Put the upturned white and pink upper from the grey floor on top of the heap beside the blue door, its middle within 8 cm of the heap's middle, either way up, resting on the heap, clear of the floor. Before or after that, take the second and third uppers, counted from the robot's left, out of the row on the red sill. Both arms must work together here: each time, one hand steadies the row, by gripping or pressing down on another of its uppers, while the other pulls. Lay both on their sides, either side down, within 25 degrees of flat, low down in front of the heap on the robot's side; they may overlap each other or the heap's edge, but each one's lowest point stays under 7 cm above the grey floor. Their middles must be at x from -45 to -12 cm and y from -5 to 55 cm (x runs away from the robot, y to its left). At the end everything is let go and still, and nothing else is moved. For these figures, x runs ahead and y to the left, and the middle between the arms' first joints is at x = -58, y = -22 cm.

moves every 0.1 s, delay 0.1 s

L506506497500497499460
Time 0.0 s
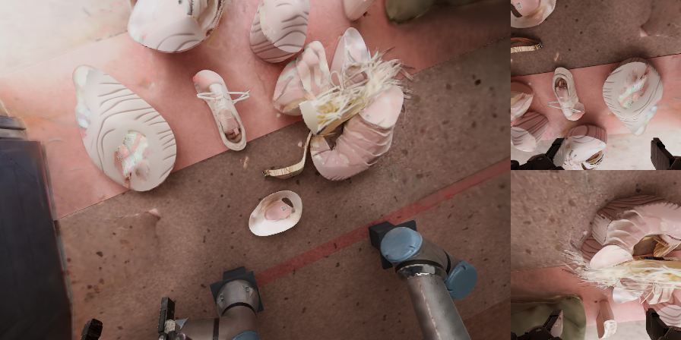C600 R655571241490588547403501478087 L465569193489586550403501477087

L513513494500494497460
L527527487500488494460
L538539481500482491490
L551552474501476488471
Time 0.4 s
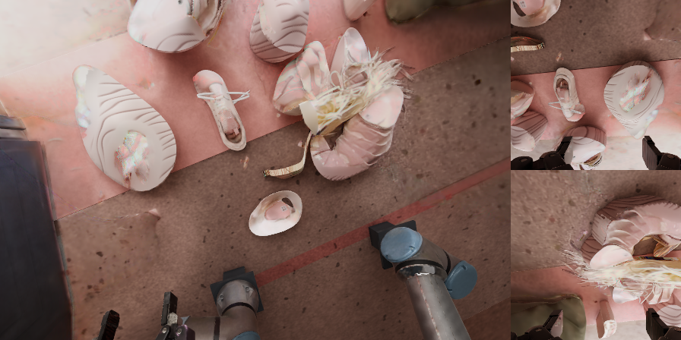C600 R655571241490588547403501478087 L469572191489586549405504471058

L560562469501472486486
L567568466501468484500
L568571465501467484500
L554557472501474487500
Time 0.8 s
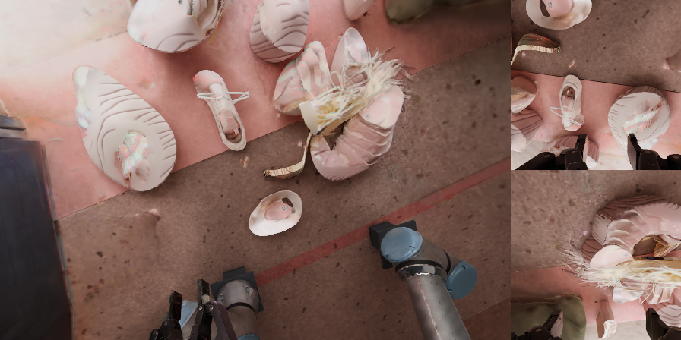C600 R655571241490588547403501478087 L484587184488588546415515450044

L556558472501473487500
L543546478501479490500
L547549476501477489500
L536538482501482492500
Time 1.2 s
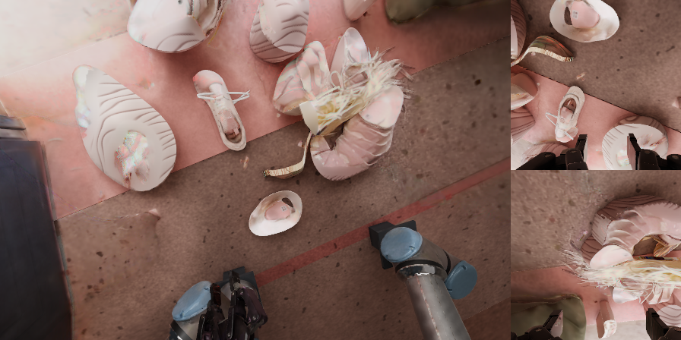C600 R655571241490588547403501478087 L496599178488589544429523434044

L544546478501479490500
L551553474501475488500
L561562469501471486500
L567568466501468485500
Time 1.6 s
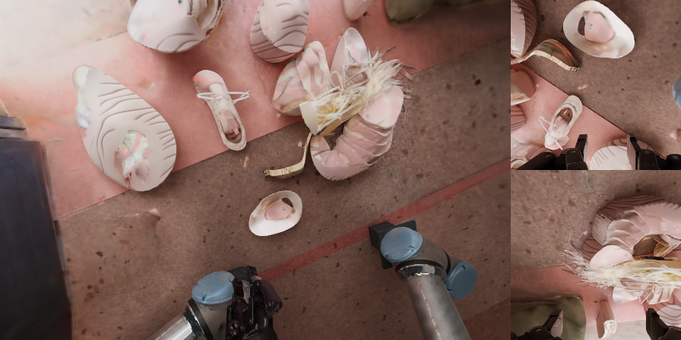C600 R655571241490588547403501478087 L507611172488590542445529422044

L571573463501466484500
L573575462502465483500
L574576461502465483500
L574576461501465483500
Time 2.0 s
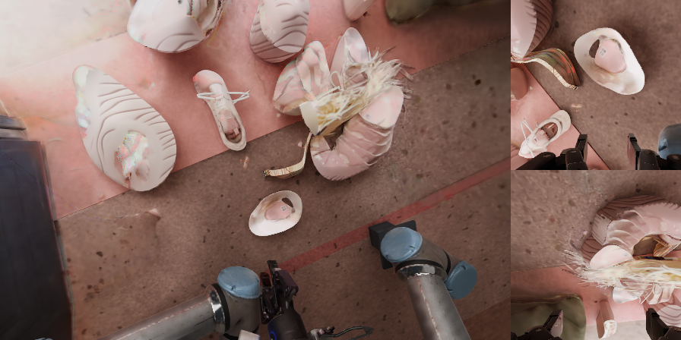C600 R655571241490588547403501478087 L525628164489591540473536411044

L572576462501465483500
L570576464501465483500
L558579474501470486500
L547582484500476489500
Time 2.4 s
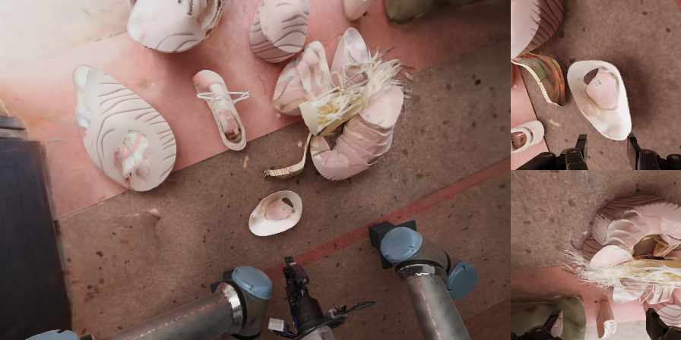C600 R655571241490588547403501478087 L543646155491592538506538408044

L529576497500484492500
L515570508500490495500
L505555512500495498500
L499542513
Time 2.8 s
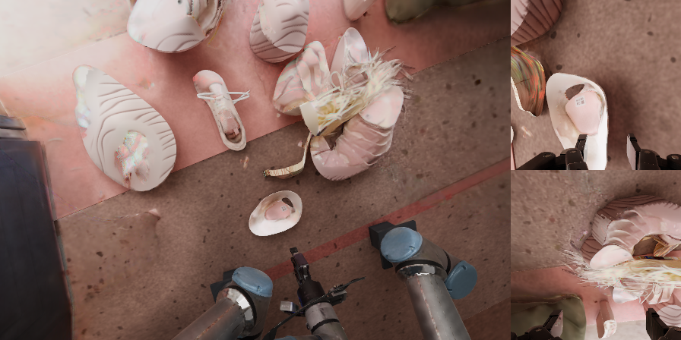C600 R655571241490588547403501478087 L550664154492593537520537409044

L498527509
L498516506
L498509503
L499504502
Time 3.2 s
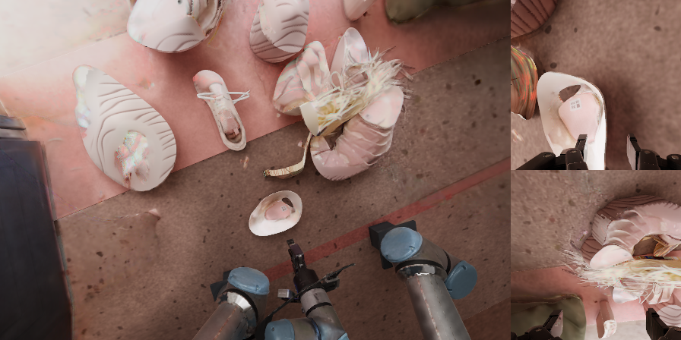C600 R655571241490588547403501478087 L550670156491593537521538410044

L499502501
hold
hold
hold
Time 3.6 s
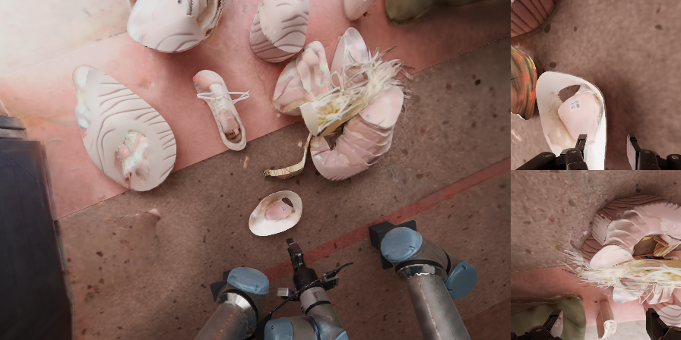C600 R655571241490588547403501478087 L550671157491593537521538410044

hold
L502509505500498500500
L505518510500496500500
L507531517500493499500
L509541523500491499500
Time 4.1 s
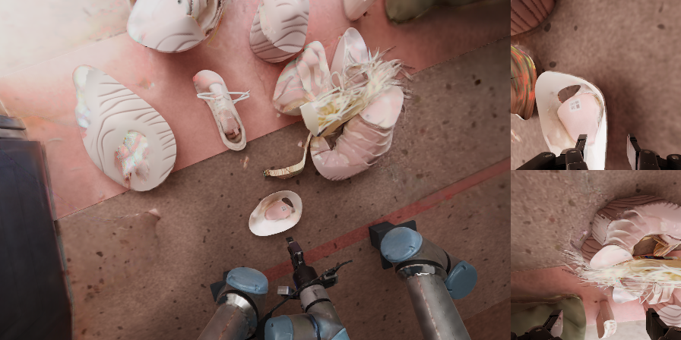C600 R655571241490588547403501478087 L550674158491593536522538410044

L507545524500492500500
L504546523500495500500
L500545521500497500500
L497544519
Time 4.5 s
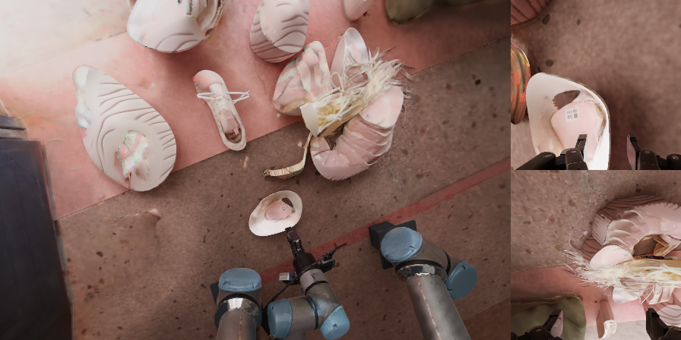C600 R655571241490588547403501478087 L552684164489593536528538412044

L496537515
L496531512
L497521508
L499513505
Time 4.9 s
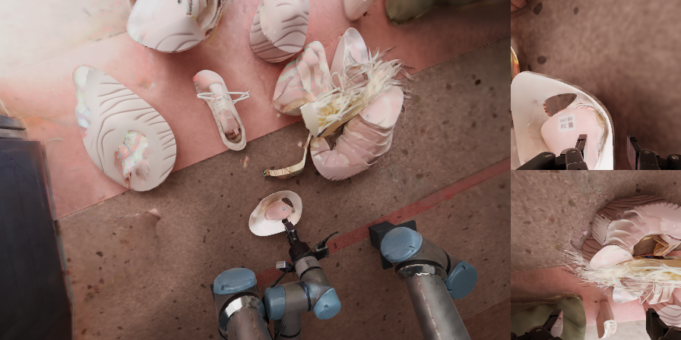C600 R655571241490588547403501478087 L551693167488593536528538412044

L500507503
L500503501
hold
hold
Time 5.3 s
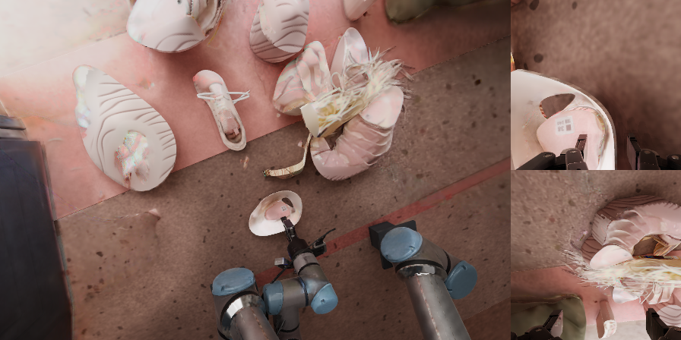C600 R655571241490588547403501478087 L551695168488593536528538412044

hold
hold
R495504507499500501500 L499494501500500500460
R491508513498500501500 L497488501500500500460
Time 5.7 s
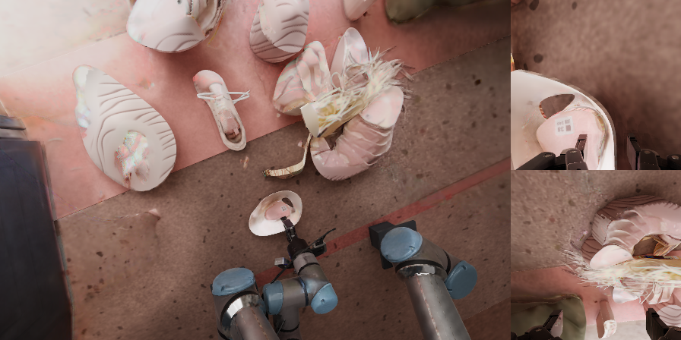C600 R655571241490588547403501478087 L551695168488593536528538412044

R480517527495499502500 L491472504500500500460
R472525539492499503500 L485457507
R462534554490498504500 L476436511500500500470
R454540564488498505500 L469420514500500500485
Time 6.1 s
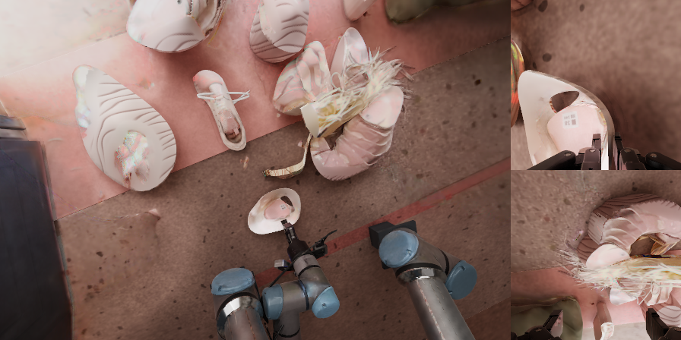C600 R650575248488590543403498477087 L549687169488593536528538412004

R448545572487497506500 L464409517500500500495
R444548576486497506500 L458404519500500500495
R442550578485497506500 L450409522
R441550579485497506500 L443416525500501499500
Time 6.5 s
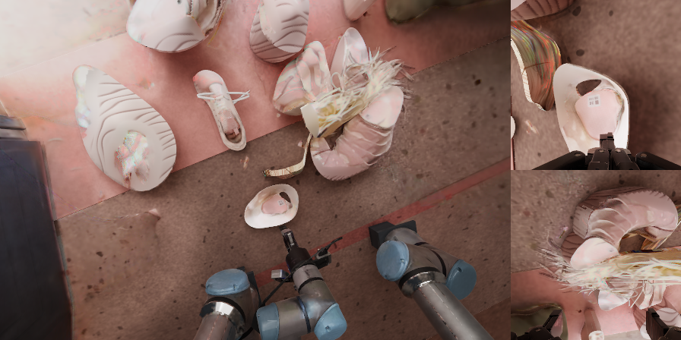C600 R638586266482593532404490475087 L540666173488593536528538412000

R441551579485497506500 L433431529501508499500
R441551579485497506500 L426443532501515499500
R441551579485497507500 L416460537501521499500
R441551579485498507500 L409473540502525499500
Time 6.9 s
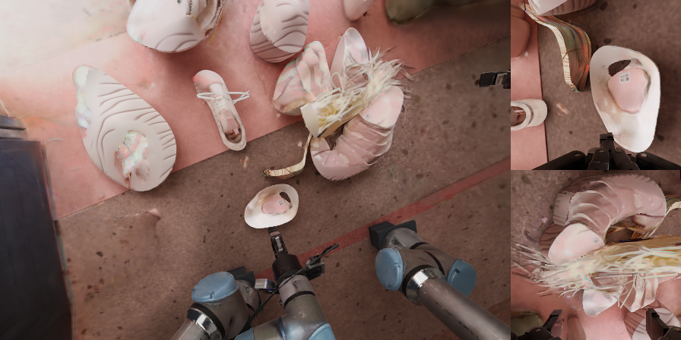C600 R624597285477595520405482475087 L524650181491593536522537410000

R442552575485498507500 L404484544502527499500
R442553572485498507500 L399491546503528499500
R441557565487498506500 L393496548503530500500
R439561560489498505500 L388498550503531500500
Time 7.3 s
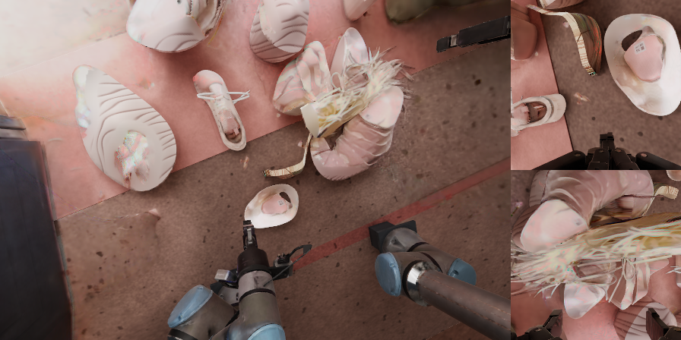C600 R611610303471595508407473476087 L504647190500593537504537407000

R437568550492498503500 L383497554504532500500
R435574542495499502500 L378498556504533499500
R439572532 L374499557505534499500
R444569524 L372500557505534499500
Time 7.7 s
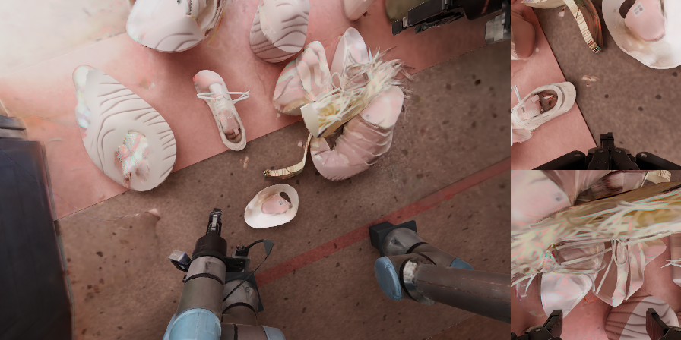C600 R596626315468595501408469477087 L482646201509593537482538409000

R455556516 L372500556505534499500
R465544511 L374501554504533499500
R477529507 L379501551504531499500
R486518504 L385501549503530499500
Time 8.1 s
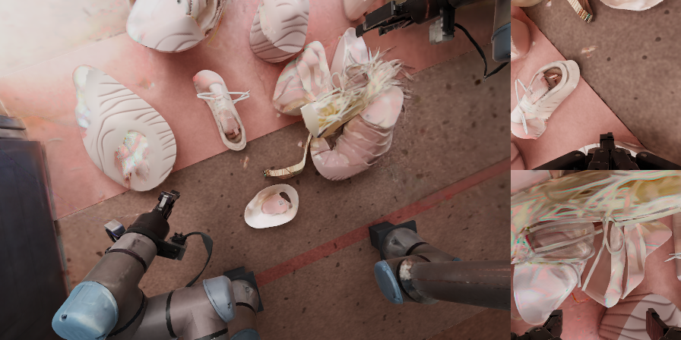C600 R586639319468595501408469477087 L452646215519592535458540419000

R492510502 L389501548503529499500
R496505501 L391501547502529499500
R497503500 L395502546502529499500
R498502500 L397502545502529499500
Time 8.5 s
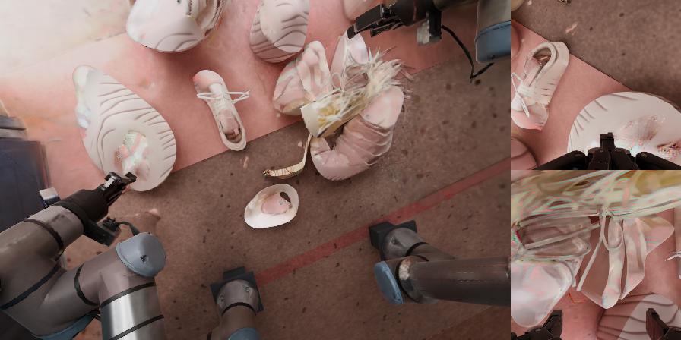C600 R584641319468595501408469477087 L426646227528591531440542432000

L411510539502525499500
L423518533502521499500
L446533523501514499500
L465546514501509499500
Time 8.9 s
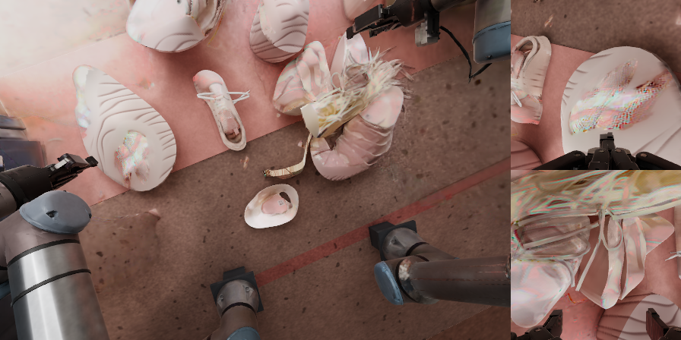C600 R584641319468595501408469477087 L405649236535590526428543446000

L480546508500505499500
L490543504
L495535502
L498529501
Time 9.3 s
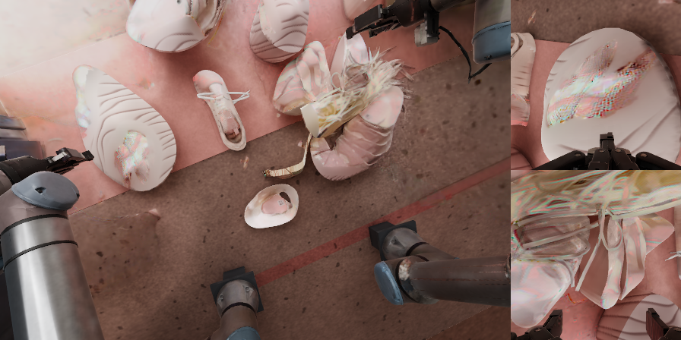C600 R584641319468595501408469477087 L400660238536590524426544449000

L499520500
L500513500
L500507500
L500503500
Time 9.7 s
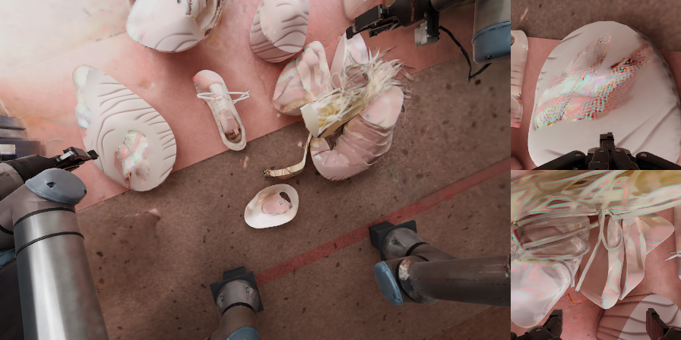C600 R584641319468595501408469477087 L400665238536590524426544449000

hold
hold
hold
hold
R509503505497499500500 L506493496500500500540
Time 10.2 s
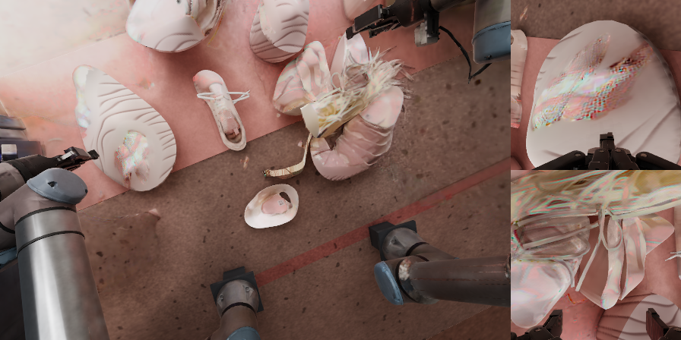C600 R584641319468595501408469477087 L400665238537590524426544449000

R517507509494498500500 L511486493500500500540
R529512516490496500500 L523471486500500500540
R539518520486495500500 L533457482501500500540
R545521523484494500500 L549451474500498500531
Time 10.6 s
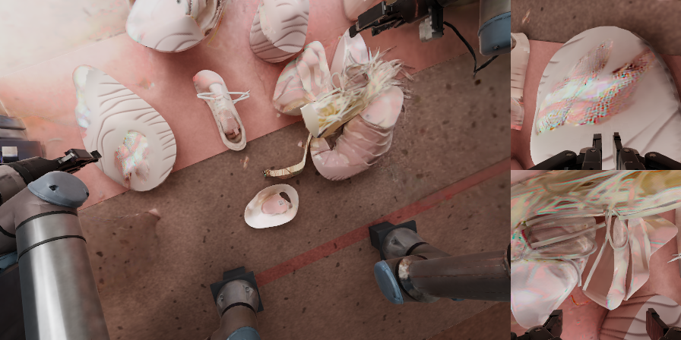C600 R588643321468595495408468476087 L403661236537590524426544449029

R549522525482494501500 L561450468500495501515
R545521522484494501500 L574461462500490501500
R539518519485495501500 L584473459500484501505
R528513513490496501500 L591486456500480501500
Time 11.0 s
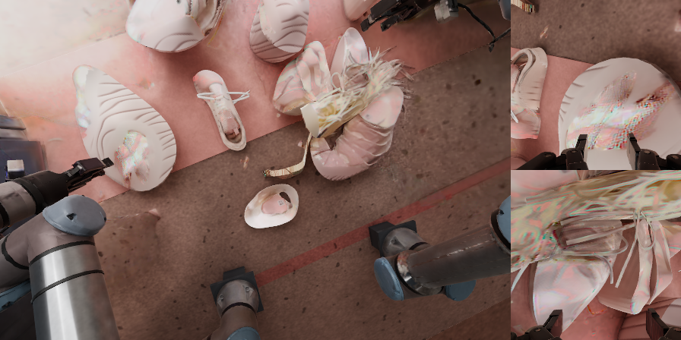C600 R599648327468593480410464477087 L418651228535590526429544445044

R518509508493498500500 L595494455499478501500
R510506504496499500500 L598500453499476501500
R505504502 L599502453499476501500
R503503501 L599504452499475501500
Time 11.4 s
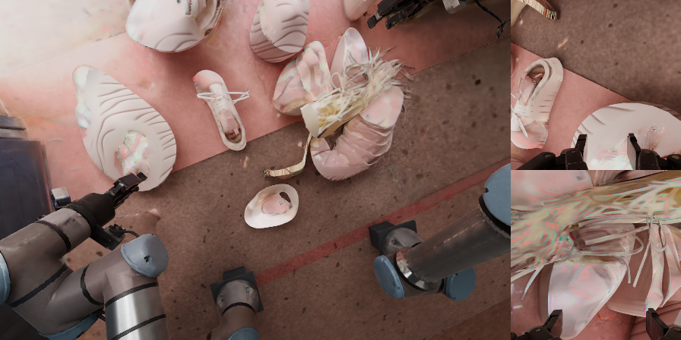C600 R603649329468591474410463477087 L442650218529591531440542432044

R502502501 L599504452500475500500
R501502500 L599505452500475500500
L598505452500475500500
L598505452500475500500
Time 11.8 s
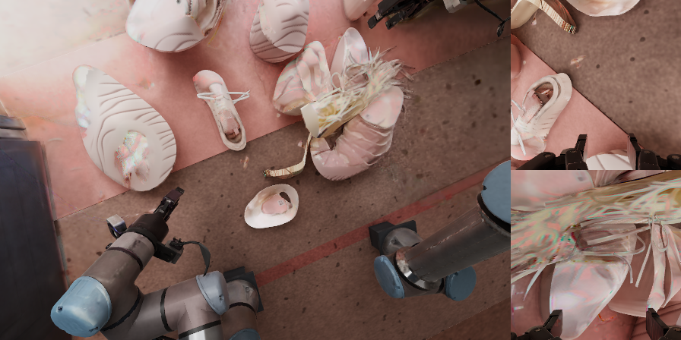C600 R604650329469591474410462477087 L466651206521591535455541421044

L598505452500475500500
L597505452500475501500
L597506453500475501500
L596506453500475500500
